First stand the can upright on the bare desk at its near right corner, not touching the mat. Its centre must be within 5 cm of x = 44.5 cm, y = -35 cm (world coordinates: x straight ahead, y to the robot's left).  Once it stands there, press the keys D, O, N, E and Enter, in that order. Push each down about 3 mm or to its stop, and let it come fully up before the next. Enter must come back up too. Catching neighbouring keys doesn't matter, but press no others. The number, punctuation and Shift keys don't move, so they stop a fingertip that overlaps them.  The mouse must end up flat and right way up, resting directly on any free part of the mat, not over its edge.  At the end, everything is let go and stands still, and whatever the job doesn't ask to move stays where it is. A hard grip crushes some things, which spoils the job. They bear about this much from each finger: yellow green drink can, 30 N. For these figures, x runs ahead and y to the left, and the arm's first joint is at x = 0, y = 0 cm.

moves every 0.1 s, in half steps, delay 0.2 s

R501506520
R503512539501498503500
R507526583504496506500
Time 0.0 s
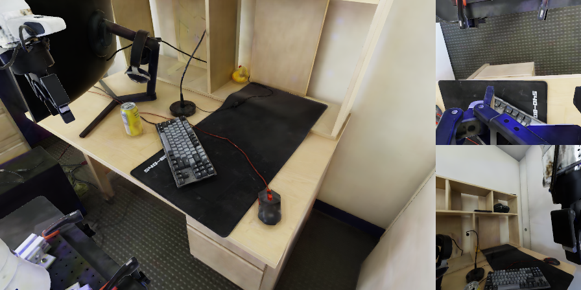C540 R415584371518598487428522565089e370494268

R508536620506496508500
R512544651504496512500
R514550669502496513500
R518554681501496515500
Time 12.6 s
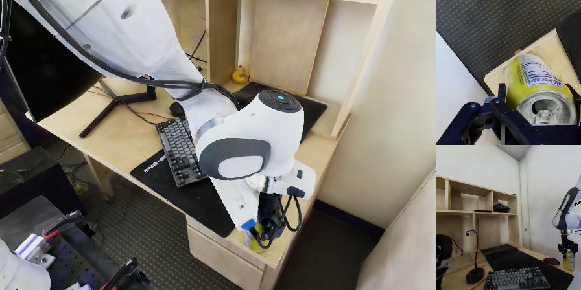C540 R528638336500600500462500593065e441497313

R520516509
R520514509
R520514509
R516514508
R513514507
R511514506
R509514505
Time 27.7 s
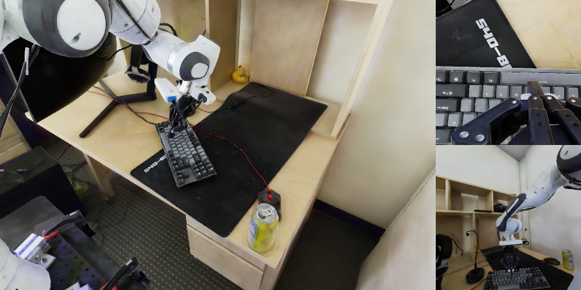C540 R458642430458588479459502591000e439519353

R513522498506506502500
R509524499505504504500
R504522501505502504500
R501518504505502504500
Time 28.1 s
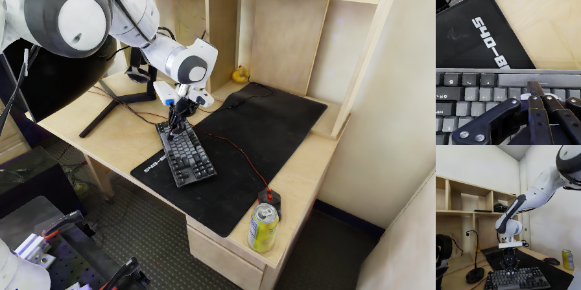C540 R459645430458588480461503592000e439520354

R500516506505502504500
R498514506505500504500
R499514504
R499512504
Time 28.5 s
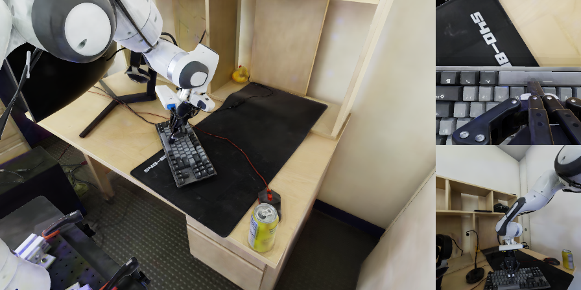C540 R460648430458588479461503592000e440522354

R499512504
R499512504
R499512504
R499512504
R499512504
R499512504
R499512504
R499480504
R499448504
R494440523
R488436538
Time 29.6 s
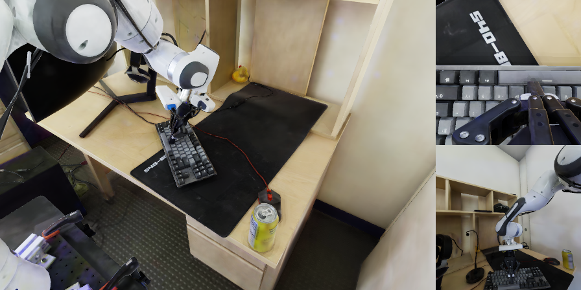C540 R460647430458589480461502592000e440522354

R478442562
R470454583
R471474587
R474492584500502506500
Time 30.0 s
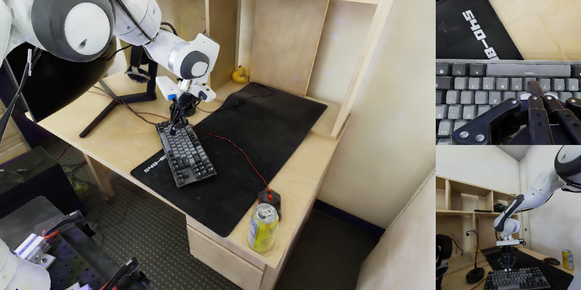C540 R460640438459589481461501592000e439523356

R494516559500502506500
R512530538500502506500
R522532521498502506500
R528530512498502506500
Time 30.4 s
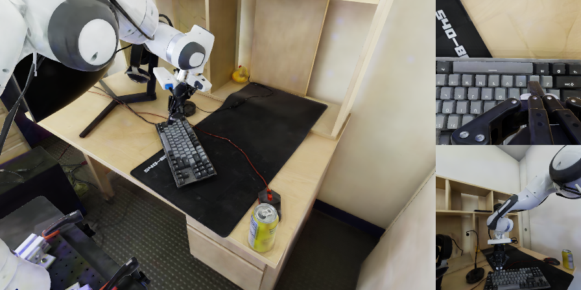C540 R457641449459589482461500592000e438530361

R521522507
R513514507
R506510502
R502508501
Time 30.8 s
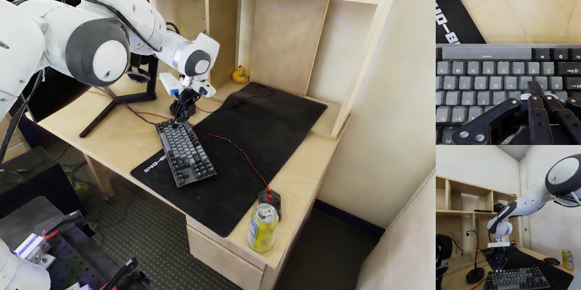C540 R461646450458589482462501593000e440536363

R501508498
R501510498
R501510498
R501510498
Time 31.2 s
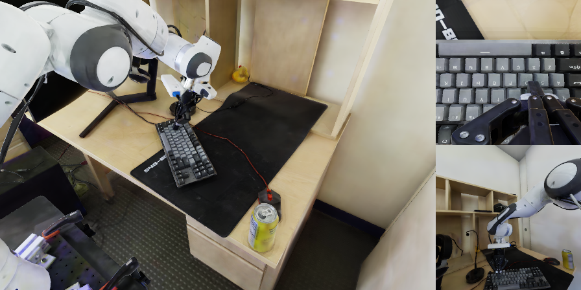C540 R461647450457589482462501593000e440538364

R501510498
R501510498
R501510498
R501510498
R501510498
R501510498
R501478498
R501446498
R505442474
R508442448
R514452401
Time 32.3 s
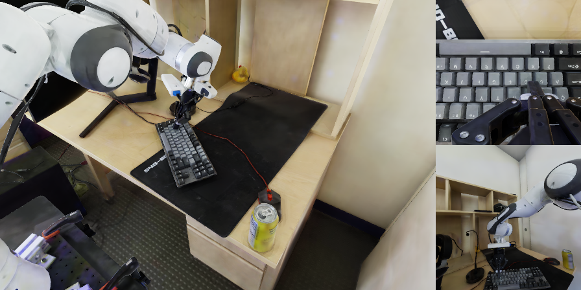C540 R461645451458589482462501593000e440537363

R521460359
R526468327
R525472309
R518474307
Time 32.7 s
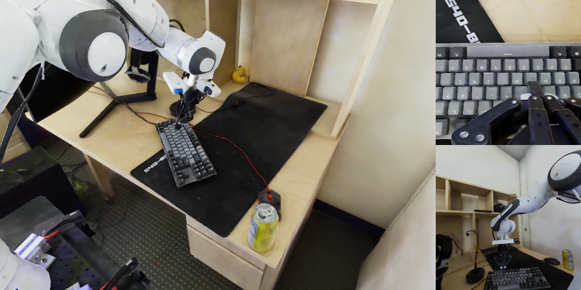C540 R466642439457588481463502593000e442529357

R510476310
R498480338506496502500
R491484365506496500500
R492498414506498500500
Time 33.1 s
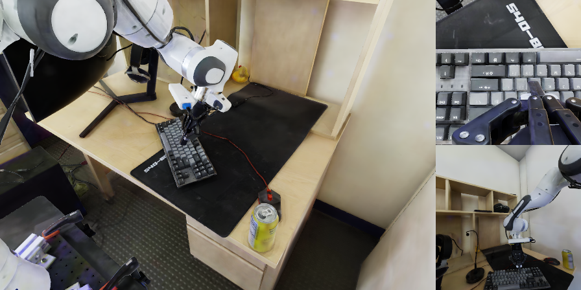C540 R473641414456588480463503593000e443517347

R499512455506498500500
R502520482506496500500
R505524493506496500500
R504524495506496502500
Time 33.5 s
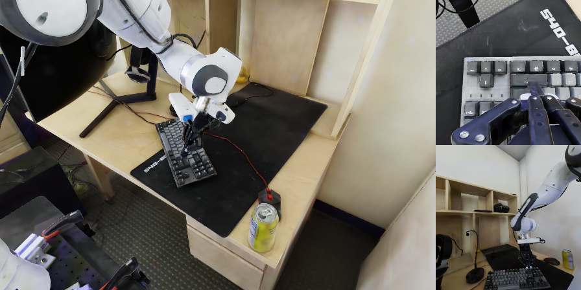C540 R475643406457588480463503593000e443512343

R504524495506496502500
R503522497504496501500
R504522499
R506520500504496501500
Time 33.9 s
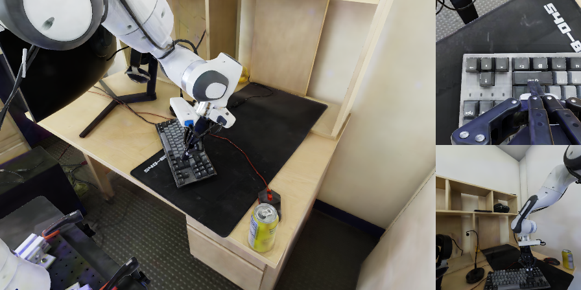C540 R475646405456588480463502593000e444514343

R506520500506496500500
R506514500506496500500
R506512500506496500500
R506512500506498500500
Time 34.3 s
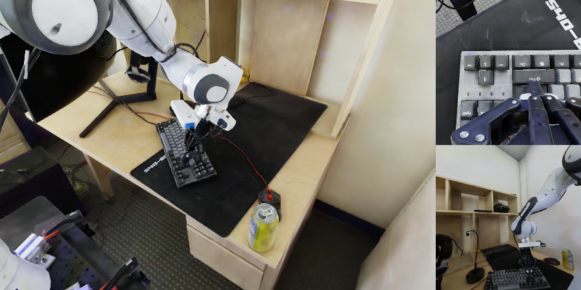C540 R475648405456588480463502593000e444515344

R506512500
R506512500
R506512500
R506512500
R506512500
R506486500
R508460503506498500500
R532424492507486498540
R556388480508476496540
R581392459506462494540
R593412442506452496540
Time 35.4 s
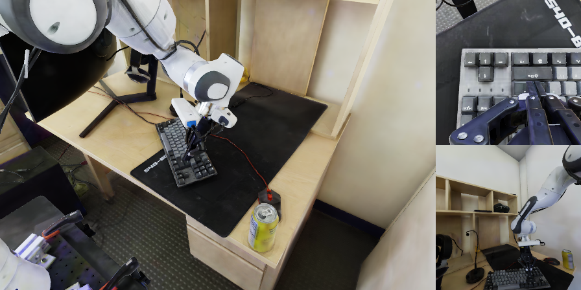C540 R479643406459589480459502591013e444514343

R598440433508448496540
R599462431507444498540
R598472433509444499540
R597472435509444499536
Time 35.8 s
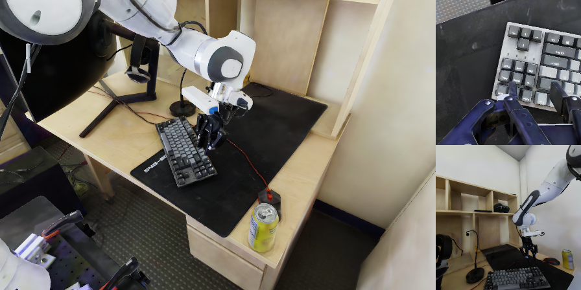C540 R496633399470592474439502579052e444511340

R598472439508444501526
R599472442509442499516
R601480443511442500507
R601488443513442500500
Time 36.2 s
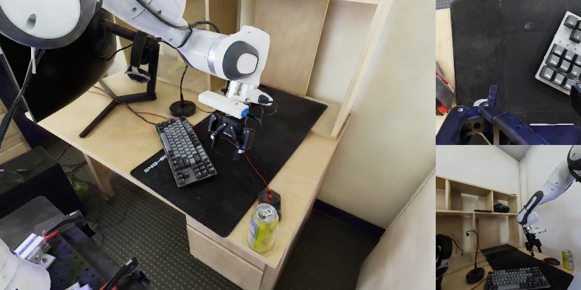C540 R512629390480593470420503560089e446511337

R595504442513444500500
R589518440513448500500
R574530446513452500500
R562538450512458502500
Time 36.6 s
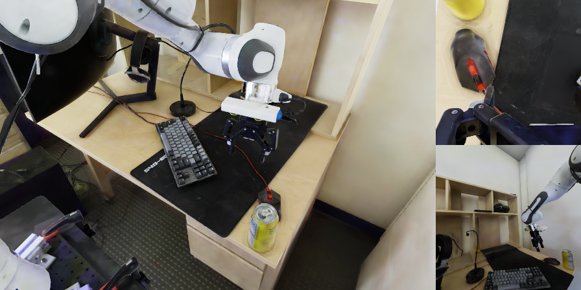C540 R527628381490595469407502537088e449512334

R547536457510464501500
R537532462510468501500
R523522472508474501500
R514516478508478503500
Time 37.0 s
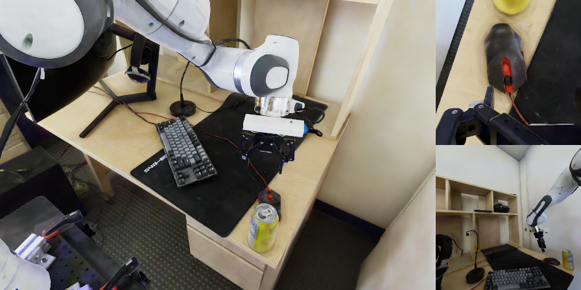C540 R536633374495596471402501521088e452514331

R503508486506484502500
R498504493506488502500
R495502496506492502500
R493500495506492502500
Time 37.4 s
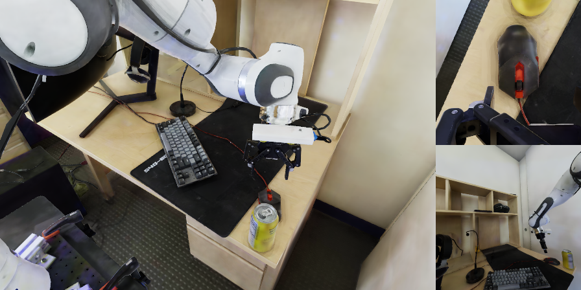C540 R539635372497596472401501515088e454515330

R493500495506492502500
R493500495506494502500
R493500495506494502500
R493500495506494502500
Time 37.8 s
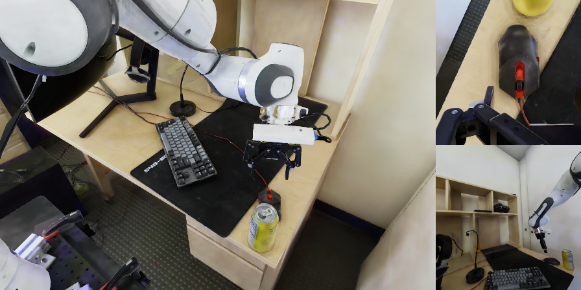C540 R539635372497596472401501515088e454515330

R493500495506494502500
R493500495506494502500
R493500495506494502500
R493500495504496501500
R491498497
R490494499
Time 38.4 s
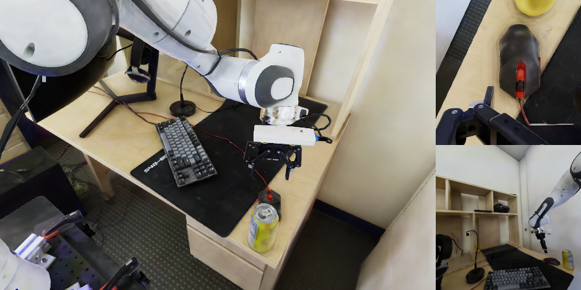C540 R539636371497596473401500513088e454515330

R491492501
R491492501
R494492500
R494492498
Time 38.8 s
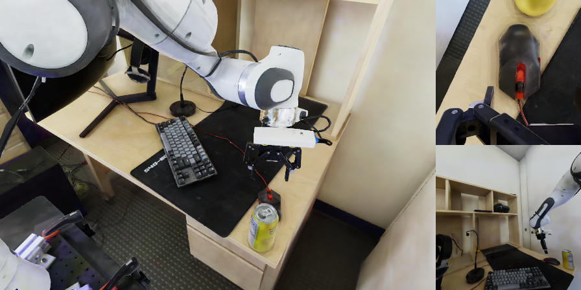C540 R539636371497596473401500513088e454515329

R494490498
R494490498
R494492498
R494490500
R494490500
R494492500
R494492500
R496504488
R501518475
R505544457
R512566443
R511580451
R508588467
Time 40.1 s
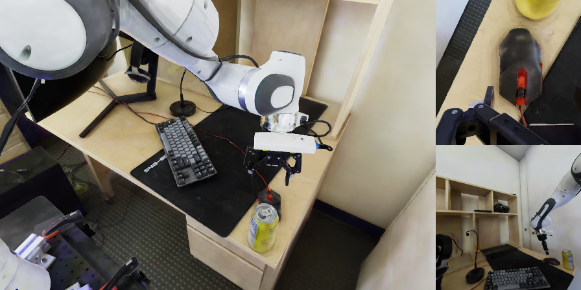C540 R539640367496597474401500513088e455516328

R505580485
R503568497
R506548502
R508534503
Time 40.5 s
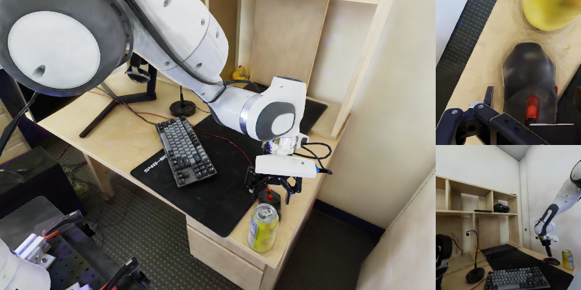C540 R540653362496597475401499513088e459520328

R512518502499500497460
R514508503499502497460
R514504503499502497460
R512504502499502497470
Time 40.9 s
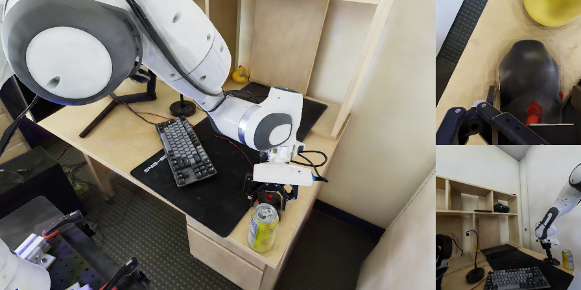C540 R539657362496597475401499512074e460522328

R505506504498502499477
R507506505498502499477
R506496506498502499477
R506484506
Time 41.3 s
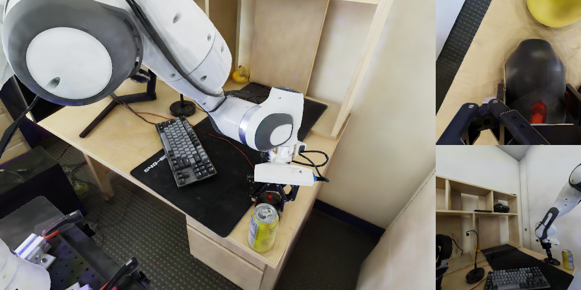C540 R540656362496597475401499512067e460522328

R506462513
R504442518
R499436521
R493438519
R490454511
R490468505
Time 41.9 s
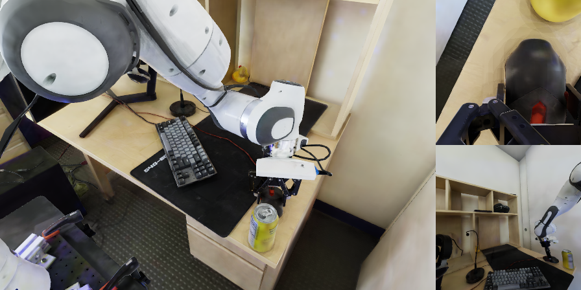C540 R541651365498597476401501512067e459520328

R489480500
R489484500497504503490
R489484500
R489484500
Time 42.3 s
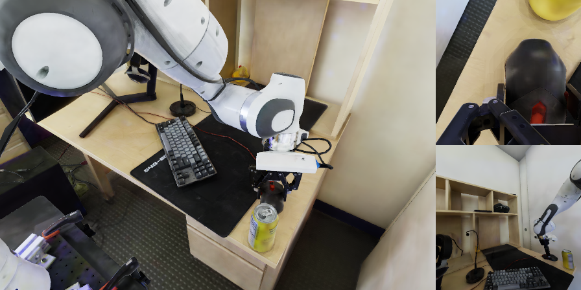C540 R541649365498597476401501511067e458519328

R489484500
R489484500
R491486501
R493488502
R497492501
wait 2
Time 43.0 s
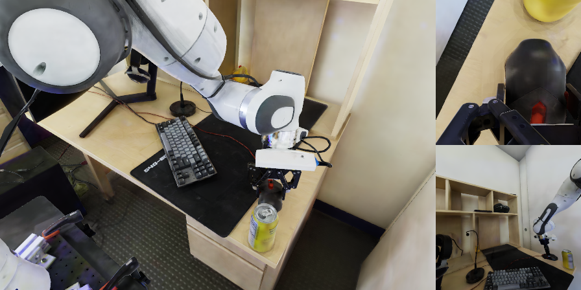C540 R540647366497597475401500512067e458518328

hold
R485494507
R468490518
R435480539
R402472554
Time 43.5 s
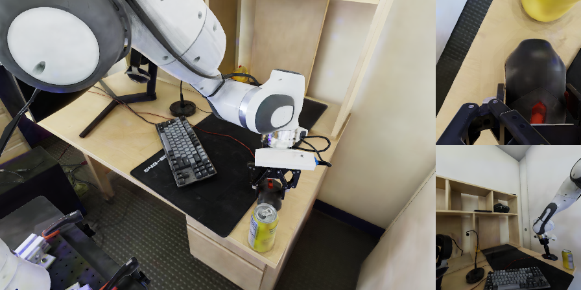C540 R539647367497597475401500512067e456517329

R386474559
R382478558
R405508540
R430536524
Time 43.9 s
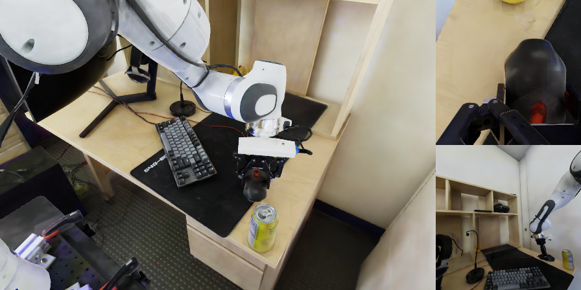C540 R526644376496596474401499512067e452514331

R461556507
R485566499
R503560499
R510552501
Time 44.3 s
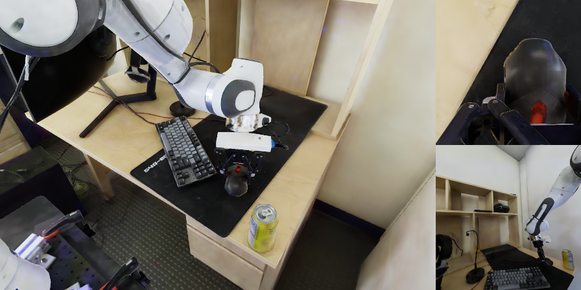C540 R516648379495596473401498513067e449512333

R511544504
R513536507502498494490
R514528507502498494490
R515522505502498494490
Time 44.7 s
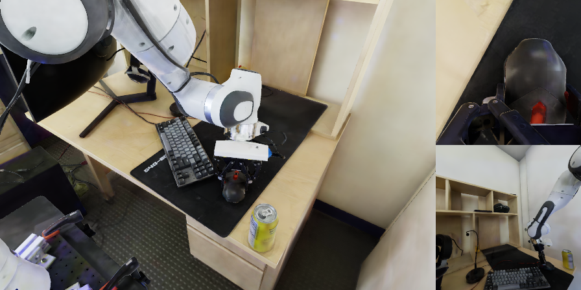C540 R515653379494596473401497514067e450514334

R517518506502498494490
R517518506502498494490
R516518508502498494490
R516518508502498494490
R516518508502498494490
R516518508502498494490
R516518508502498494490
R515516505502498494490
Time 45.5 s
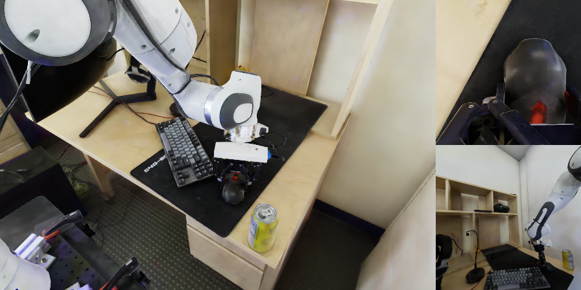C540 R515654379494596473401498514067e451514334

R511512504
R508506503
R506502502
R506502502
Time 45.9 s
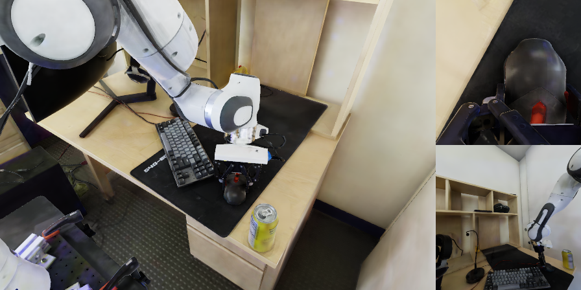C540 R517655379496597474401499513067e451515335

R504502501
R504502501
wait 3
R500502500500500500521
R500502500500500500521
